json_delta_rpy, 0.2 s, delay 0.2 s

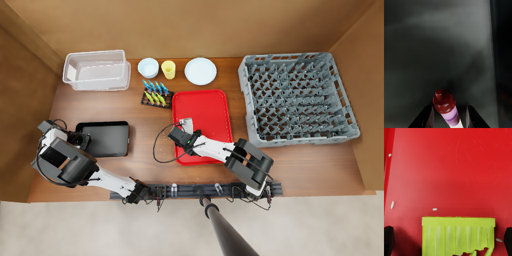R 275 47 18, 49 6 -87, 13 -99 1, 87. L 254 563 19, 20 6 -98, 26 96 11, 28. Camera 29 30 895, 31 -1 -95, -2 -100 0

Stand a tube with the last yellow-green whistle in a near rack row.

{"right": {"position": {"x": 0.5, "y": -0.3, "z": 0.1}, "rotation": {"roll": 0.0, "pitch": -0.1, "yaw": -0.3}, "grip": 0.50}, "left": {"position": {"x": -0.6, "y": -0.4, "z": 0.4}, "rotation": {"roll": 0.3, "pitch": 0.2, "yaw": 0.0}, "grip": 0.03}}
